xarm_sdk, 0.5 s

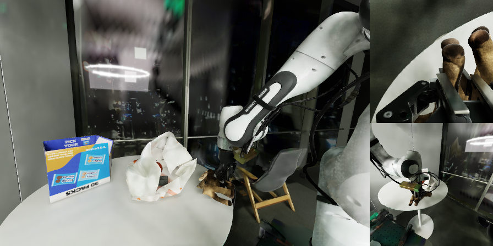R 359 -71 82, 3 -1 -100, -2 100 -1, 25. Camera 27 476 436, 74 -66 -14, -66 -75 4
arm.set_servo_cartesian([359.5, -71.3, 82.1, -179.4, 1.8, -178.7])
arm.set_gripper_position(247)

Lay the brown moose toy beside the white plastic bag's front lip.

arm.set_servo_cartesian([377.5, -88.5, 53.9, -178.6, 1.5, -178.7])
arm.set_gripper_position(0)
